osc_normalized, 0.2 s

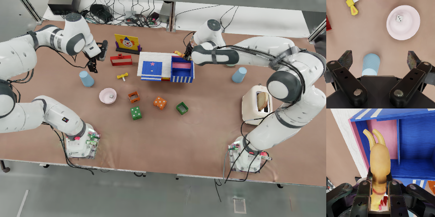R 498 -95 249, 22 29 -93, -97 12 -19, 16. L 357 432 265, 0 1 -100, -100 -2 0, 85. Camera -292 -4 1190, 40 2 -92, 8 -100 2

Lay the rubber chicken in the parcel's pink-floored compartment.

[0.002, 0.000, -0.033, 0.003, 0.003, -0.016, 1.00, 0.000, 0.000, 0.000, 0.000, 0.000, 0.000, -1.00]
